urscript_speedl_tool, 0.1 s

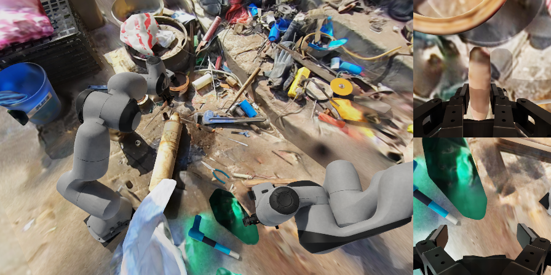R 188 946 145, 1 100 2, 96 -1 27, 85. L -248 1203 854, 4 100 -1, 83 -4 -56, 26. Camera 1253, -1 89 45, 100 1 0

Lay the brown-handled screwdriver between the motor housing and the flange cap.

speedl(in_tool([0.000, 0.000, 0.000, 0.00, 0.00, 0.00]), a=5) # right
rq_move(0) # right
speedl(in_tool([-0.004, 0.001, 0.021, 0.00, 0.00, 0.00]), a=5) # left
rq_move(254) # left
